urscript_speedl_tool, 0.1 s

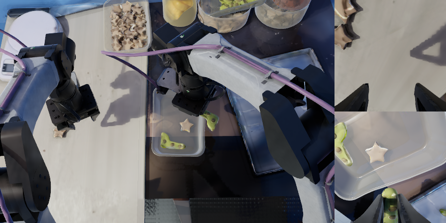R 13 762 341, 5 100 -4, 50 1 87, 14. L -263 769 319, 1 100 -7, 91 2 41, 47. Camera 860, -7 91 40, 100 8 0

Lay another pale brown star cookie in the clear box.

speedl(in_tool([0.053, -0.086, -0.002, -0.01, 0.06, -0.26]), a=5) # right
rq_move(220) # right
speedl(in_tool([0.040, -0.115, 0.001, 0.00, 0.00, 0.12]), a=5) # left
rq_move(122) # left
